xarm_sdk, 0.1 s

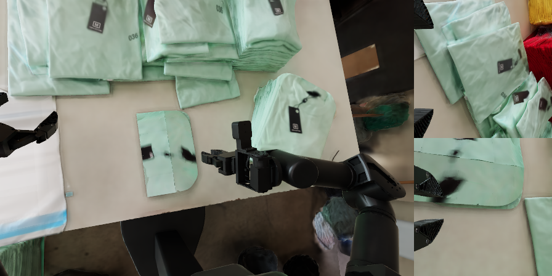R 339 -45 101, 25 20 -95, 16 -97 -17, 32. L 479 445 149, 76 -32 -56, -37 -93 2, 105. Camera 299 201 758, 14 -34 -93, -5 -94 34
right.set_servo_cartesian([339.5, -44.6, 101.3, -170.1, -16.2, 6.8])
right.set_gripper_position(259)
left.set_servo_cartesian([479.0, 445.0, 149.5, 177.6, -55.6, -19.9])
left.set_gripper_position(850)

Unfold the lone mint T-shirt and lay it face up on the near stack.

right.set_servo_cartesian([331.1, -37.5, 91.9, -169.5, -15.7, 5.7])
right.set_gripper_position(258)
